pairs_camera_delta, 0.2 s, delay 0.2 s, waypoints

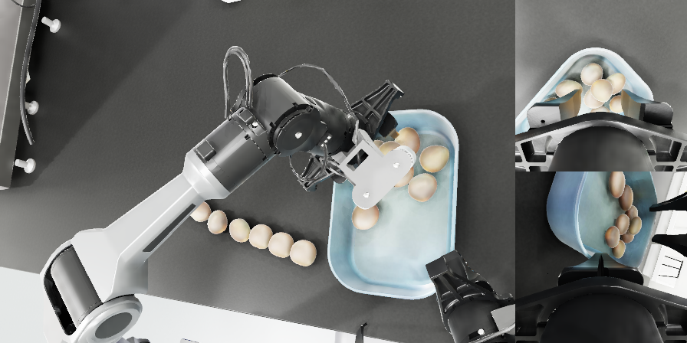R 230 108 580, 3 -56 83, -63 -65 -42, 0. L 153 -33 656, 61 10 79, 60 -71 -37, 54. Camera 693, -52 -23 -83

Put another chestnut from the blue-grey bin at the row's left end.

R: position x=+4 y=+4 z=+3 rotation rx=-1.3 ry=+0.5 rz=+0.8 | L: position x=+0 y=-2 z=-16 rotation rx=+0.9 ry=+1.4 rz=-0.6
